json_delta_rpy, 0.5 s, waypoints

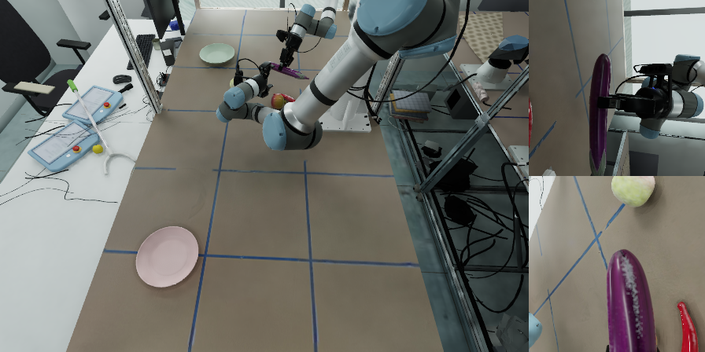R 322 -166 157, 41 61 -68, -34 -59 -73, 34. L 369 19 248, -49 -84 -23, -7 -23 97, 88. Camera 369 1114 1016, 2 -56 -83, -100 -3 0

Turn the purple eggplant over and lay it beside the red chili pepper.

{"right": {"position": {"x": -13.0, "y": -21.7, "z": -32.0}, "rotation": {"roll": -13.6, "pitch": 9.1, "yaw": -2.4}, "grip": 0.00}, "left": {"position": {"x": 5.0, "y": 8.3, "z": -0.2}, "rotation": {"roll": 0.1, "pitch": 0.0, "yaw": 0.1}}}
